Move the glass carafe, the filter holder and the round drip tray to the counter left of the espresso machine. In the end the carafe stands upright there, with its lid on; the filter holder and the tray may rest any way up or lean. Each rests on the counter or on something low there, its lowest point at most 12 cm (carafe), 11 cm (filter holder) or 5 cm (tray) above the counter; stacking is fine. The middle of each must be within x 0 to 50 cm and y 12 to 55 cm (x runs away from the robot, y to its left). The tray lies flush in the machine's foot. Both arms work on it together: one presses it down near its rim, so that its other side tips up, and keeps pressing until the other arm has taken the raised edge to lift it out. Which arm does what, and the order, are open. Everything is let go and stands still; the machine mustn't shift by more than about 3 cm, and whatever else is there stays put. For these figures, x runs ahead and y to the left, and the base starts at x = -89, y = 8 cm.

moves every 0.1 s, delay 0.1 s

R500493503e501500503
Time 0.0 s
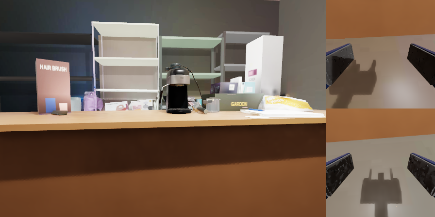C503 R596691374498567575600502501086e601641245 L403691370498566575600500503087e401641240 E500504

R500475510502500501500e503500508 L499499502
R499450520504499502500e506499517 L499499502
R498430524506498502500e509497525
R496412524507498502500e511495531
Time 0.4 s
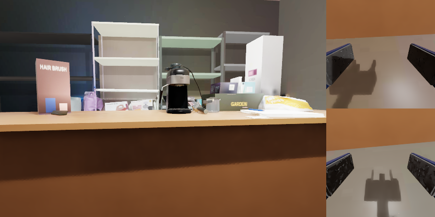C503 R595676380496563577600505502086e603641250 L403691370498566575600500503087e401641240 E500504

R494405517508497502500e512493535
R493403507508497500500e513491535
R493408497507497498500e513488536
R492415489507497497500e513487535
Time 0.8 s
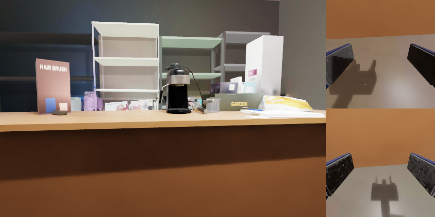C503 R592630386491553584600506506086e608637266 L403691370498566575600500503087e401641240 E500504

R493430483506498497500e512486530
R495446481505499496500e510487525
R497463483503499496500e507490518
R499480489e504494511
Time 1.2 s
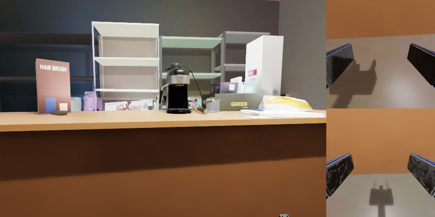C503 R590606379492547588600501509086e612632277 L403691370498566575600500503087e401641240 E500504

R499494495e501498502
R499500498
R500502499
R500502499
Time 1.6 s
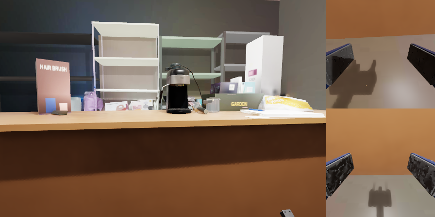C503 R590603378492546588600501509086e613630280 L403691370498566575600500503087e401641241 E500504

R500502498
R499503498
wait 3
L502498503e501500502
L505491510500501499500e502500509
L510480519501502497500e503499519
L516469528501503495500e504498528
L524458535501505494500e506496538
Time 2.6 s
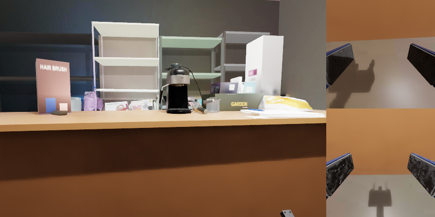C503 R590603378492546588600501509086e613630280 L406685377502567575600496500087e402640249 E500504

L532447539502508494500e507493545
L542434540503512493500e508488550
L551420537505517493500e509483555
L560408530506521494500e510477557
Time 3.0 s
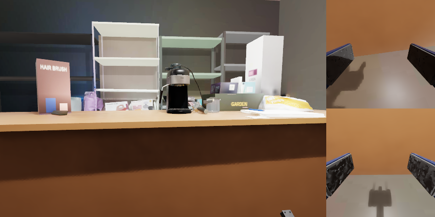C503 R590603378492546588600501509086e613630280 L421662391519563575598488485087e404637266 E500504

L565396521509524495500e510470559
L571384508512529497500e511463559
L570381491514532500500e511456557
L568378474517535503500e512450554
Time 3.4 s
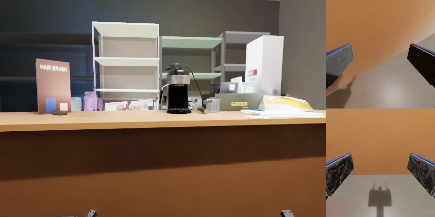C503 R590603378492546588600501509086e613630280 L453611397555550567580490441087e409621293 E500504

L563382457520537507500e511445549
L554393442523536510500e511443541
L544403431525536512500e511441535
L532420426526534514500e510442527
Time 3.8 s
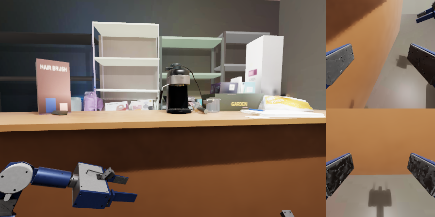C503 R590603378492546588600501509086e613630280 L476566374580542543536524410087e413598311 E500504

L523436424526532515500e509444521
L514450428526529515500e509447515
L506463436524525515500e508452510
L501474448521520513500e506459506
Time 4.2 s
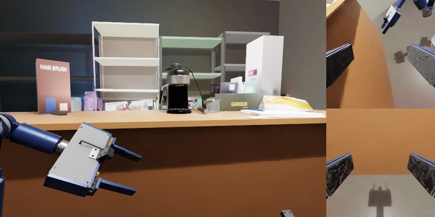C503 R590603378492546588600501509086e613631280 L483543344584549523487559421087e416576319 E500504

L499482458518517511500e505467503
L498489471513512509500e504476502
L498494484508506505500e502485501
L499498494503502502500e501495500
